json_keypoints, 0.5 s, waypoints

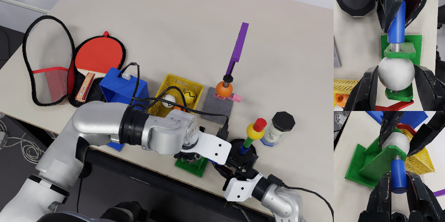R 305 -81 74, 26 92 -28, 72 1 69, 16. L 303 -26 77, 19 -22 -95, -98 -2 -20, 40. Camera 74 -59 687, 43 21 -88, 44 -90 0
{"right": {"points": [274.6, -191.5, 107.9, 292.4, -80.8, 61.5, 318.3, -80.4, 86.4]}, "left": {"points": [279.9, 0.5, 191.5, 274.0, -27.0, 71.1, 332.5, -25.9, 82.8]}}

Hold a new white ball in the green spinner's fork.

{"right": {"points": [274.9, -181.2, 107.6, 297.5, -70.1, 67.0, 311.7, -69.6, 81.0]}, "left": {"points": [280.5, 0.6, 191.3, 276.7, -26.4, 71.4, 329.0, -26.2, 81.6]}}
